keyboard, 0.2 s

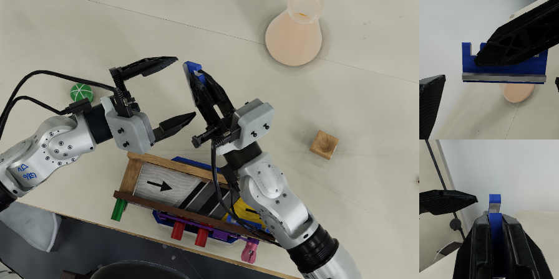R -14 677 263, -50 -25 83, 78 28 56, 8. L -41 690 253, 90 9 42, 25 68 -69, 81. Camera 918, 0 97 25, 100 0 0

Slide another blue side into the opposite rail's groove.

R> x8 L> d7 f1 w3
